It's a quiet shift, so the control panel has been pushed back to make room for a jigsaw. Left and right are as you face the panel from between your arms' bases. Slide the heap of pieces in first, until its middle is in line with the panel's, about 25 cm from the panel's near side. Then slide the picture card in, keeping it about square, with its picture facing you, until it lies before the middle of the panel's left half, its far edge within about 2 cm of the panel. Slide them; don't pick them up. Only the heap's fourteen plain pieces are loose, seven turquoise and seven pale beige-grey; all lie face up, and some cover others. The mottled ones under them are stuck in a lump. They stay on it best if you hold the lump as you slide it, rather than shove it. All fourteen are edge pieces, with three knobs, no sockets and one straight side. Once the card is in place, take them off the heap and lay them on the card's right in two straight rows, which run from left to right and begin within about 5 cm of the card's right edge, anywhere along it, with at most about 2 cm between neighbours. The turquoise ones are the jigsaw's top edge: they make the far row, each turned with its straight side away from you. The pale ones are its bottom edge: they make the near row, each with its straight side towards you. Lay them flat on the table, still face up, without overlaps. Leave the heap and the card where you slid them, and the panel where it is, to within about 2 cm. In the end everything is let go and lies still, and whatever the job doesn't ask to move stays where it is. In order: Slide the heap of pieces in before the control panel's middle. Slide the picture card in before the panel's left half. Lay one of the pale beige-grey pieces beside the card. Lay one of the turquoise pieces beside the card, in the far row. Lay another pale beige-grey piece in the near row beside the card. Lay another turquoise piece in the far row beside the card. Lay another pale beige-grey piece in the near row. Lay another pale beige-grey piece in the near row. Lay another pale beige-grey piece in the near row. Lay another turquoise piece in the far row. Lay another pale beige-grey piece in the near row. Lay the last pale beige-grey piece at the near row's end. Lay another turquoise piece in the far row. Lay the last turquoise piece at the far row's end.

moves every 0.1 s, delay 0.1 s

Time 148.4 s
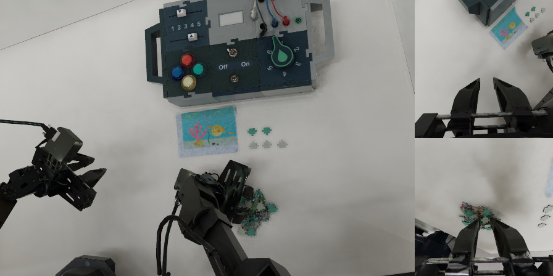C573 R460712227526595483534507594020 L385682247522595524579498438030

R501500500500500500495
R501500500500500500495
R501500500499500500495
R500499500500500500505
R500498499
R500495500
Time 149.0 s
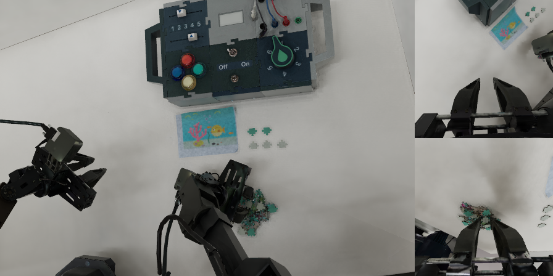C573 R460712227526595483534507594020 L385682247522595524579498438030

R500493500
R500494500
R499495500
R498495501
